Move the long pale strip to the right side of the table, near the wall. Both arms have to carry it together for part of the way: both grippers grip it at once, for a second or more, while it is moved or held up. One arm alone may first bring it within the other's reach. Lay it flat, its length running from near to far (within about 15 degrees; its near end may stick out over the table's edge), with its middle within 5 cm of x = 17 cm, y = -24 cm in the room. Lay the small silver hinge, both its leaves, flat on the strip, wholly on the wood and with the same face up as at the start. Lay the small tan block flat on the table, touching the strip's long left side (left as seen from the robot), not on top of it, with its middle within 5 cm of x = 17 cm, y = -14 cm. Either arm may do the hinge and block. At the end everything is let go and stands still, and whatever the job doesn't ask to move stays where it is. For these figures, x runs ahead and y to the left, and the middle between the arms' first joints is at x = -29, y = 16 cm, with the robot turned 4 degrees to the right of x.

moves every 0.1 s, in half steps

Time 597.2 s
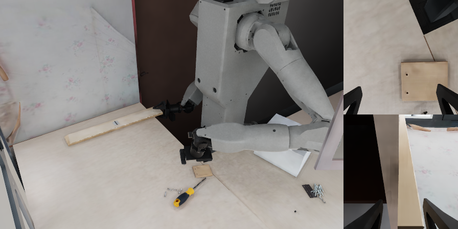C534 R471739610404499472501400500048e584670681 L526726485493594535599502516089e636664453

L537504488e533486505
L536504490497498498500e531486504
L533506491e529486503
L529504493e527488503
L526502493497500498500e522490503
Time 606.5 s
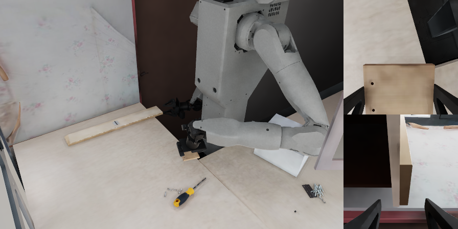C534 R486740616404499472501400500052e601663674 L519725500490592538596499529078e631672458

L447506536512494503490e457522507
L444506540512494503490e452522506
L438504545514494504490e449522507
L435502546514494504490e445522506
L433502549514494504490e440520508
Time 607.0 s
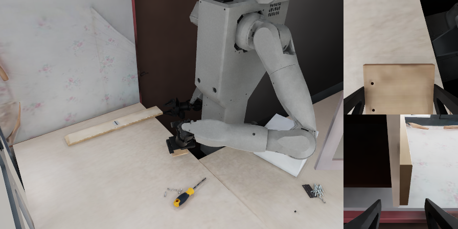C534 R486740616404499472501400500052e601663674 L506727511485587548594498533078e619677460

L431500552515494503490e435520507
L429498556513494502490e430518508
L424496555512496503490e425516508
L425494558512496503490e422512508
L425496558512496501490e420510509
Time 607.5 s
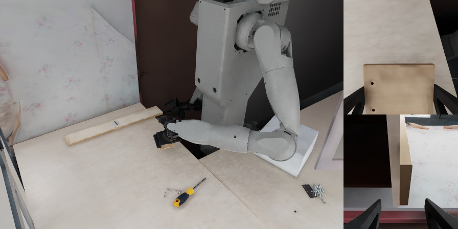C534 R486740616404499472501400500052e601663674 L491728526483580557593494537078e603680461

L427496559510496499490e415506508
L424494560507496500490e412502509
L425492561506496499490e411498510
L427492559504496498490e410494512
L430492557e410490512
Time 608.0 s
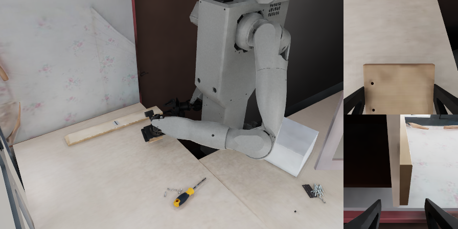C534 R486740616404499472501400500052e601663674 L475728541483577561591489540078e583680463

L433494554501498498490e411484510
L434496552499498497490e410480512
L436496549498498496490e410476512
L438496545495498497490e412474513
L440496539492498497490e416470514
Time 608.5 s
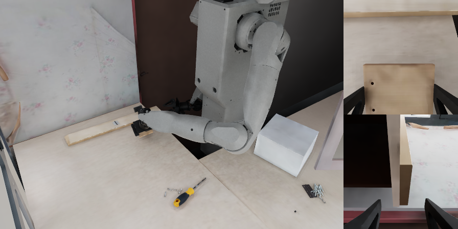C534 R486740616404499472501400500052e601663674 L461730553485579559590485542078e562675466

L443498534491498499490e418468515
L446498531491498499490e422464515
L449500526489498498490e425462515
L451500520487498498490e428460517
L451498515487498498490e431460516
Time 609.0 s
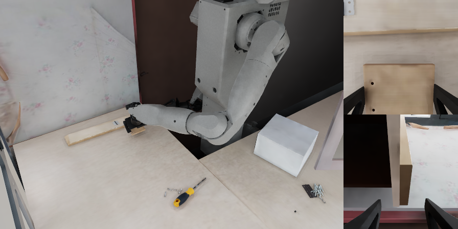C534 R486740616404499472501400500052e601663674 L452732559486584552588486545078e546667469

L452498511486496500490e436460517
L455500506486496500490e440460518
L459498504486498500490e446460516
L460498499484498502490e450460517
L459496497486498503490e453462516
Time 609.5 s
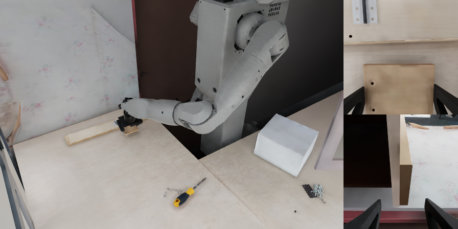C534 R486740616404499472501400500052e601663674 L442733559486591540587492549078e532657473

L463496494487498501490e458464515
L467496492487496501490e464468514
L470496492489496502490e469472513
L475496495491498503490e472474513
L477496494492498502490e478478512
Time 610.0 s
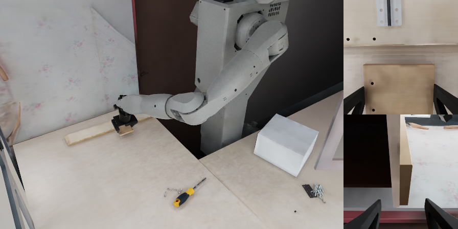C534 R486740616404499472501400500052e601663674 L436733557484594530585497552078e524650475

L482496495493498500490e481482511
L485496497e487488508
L490496501496500502490e491492506
Le496496502
hold
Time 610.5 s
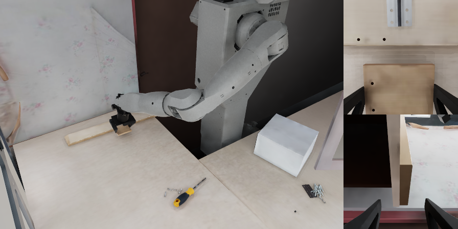C534 R486740616404499472501400500052e601663674 L433733556484595527585500553078e522648476

hold
hold
hold
hold
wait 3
L497506501
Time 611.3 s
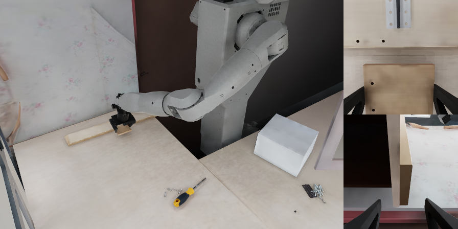C534 R486740616404499472501400500052e601663674 L433733556484595527585500553078e522648477

L498512503
L497514508
L498514511e509528516
L497514512502498501490e512532518
L504518512
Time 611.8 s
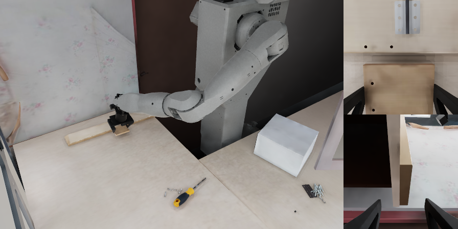C534 R486740616404499472501400500052e601663674 L431734557482595526584501554078e522651479

L509520508
L503516507
L500516507e509524516
L498514506e509526516
L504520508
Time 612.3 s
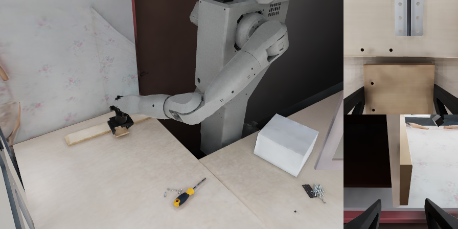C534 R486740616404499472501400500052e601663674 L430737558482595526584501554078e523655482

L510524507
L505518503
L502514504
L502516504e510522514
L500500500
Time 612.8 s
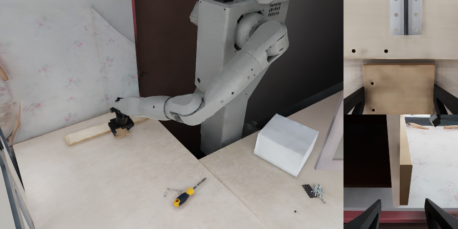C534 R486740616404499472501400500052e601663674 L430739558482595526584501554078e524657484

L500500500
hold
hold
L501500506
L499496509
L498496511
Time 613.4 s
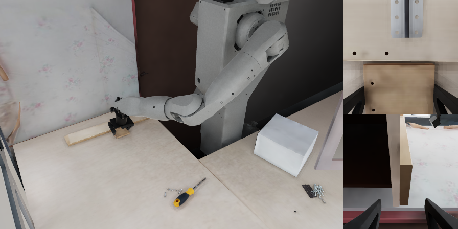C534 R486740616404499472501400500052e601663674 L430739559483595527584500554078e524657485

L496498514
L495500511
L496500509
L496498509
L496498509
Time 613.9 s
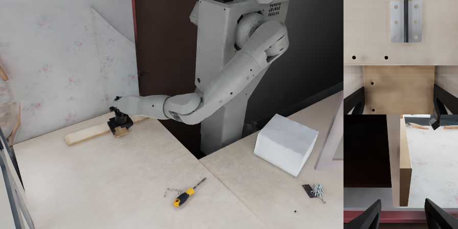C534 R486740616404499472501400500052e601663674 L429739560483595526584500554078e523657486

L499500509502500501514e504512508
L500500507502500501513e507512504
L501500503500500500510
L504504501
L503502502
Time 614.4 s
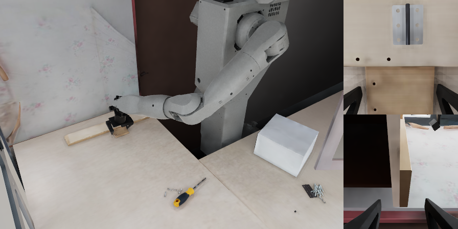C534 R486740616404499472501400500052e601663674 L428739561482595526584501554089e523658487

hold
hold
L500490500
L498480499
L499452490
L505428489
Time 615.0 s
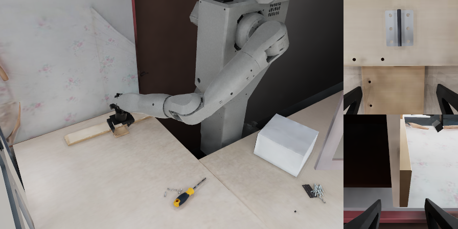C534 R486740616404499472501400500052e601663674 L430734562484595527584499554089e523656485

L512406460
L520402434
L518444445
L503474463e502468465
L492488483
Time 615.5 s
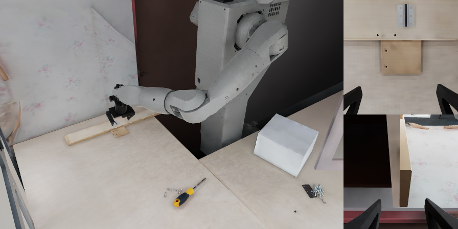C534 R486740616404499472501400500052e601663674 L432718553482595526584500555089e524646472

hold
hold
hold
hold
hold
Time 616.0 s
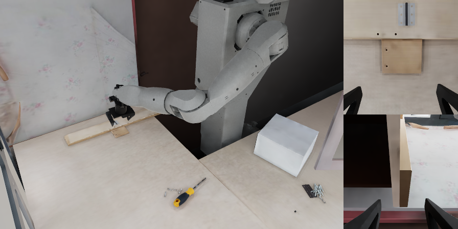C534 R486740616404499472501400500052e601663674 L432719553483595526584500555089e524646472

hold
hold
hold
hold
hold
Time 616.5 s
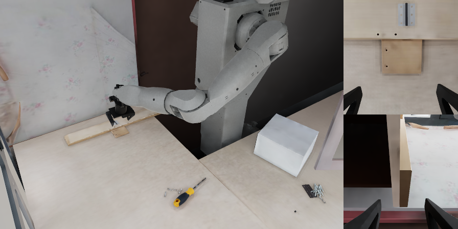C534 R486740616404499472501400500052e601663674 L432719553483595526584500555089e524646472

hold
hold
hold
hold
hold
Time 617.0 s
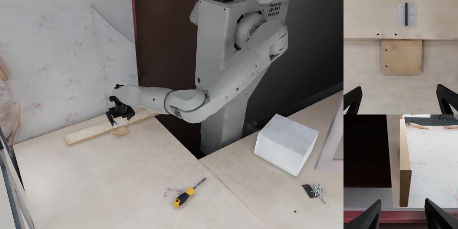C534 R486740616404499472501400500052e601663674 L432719553483595526584500555089e524646472

done
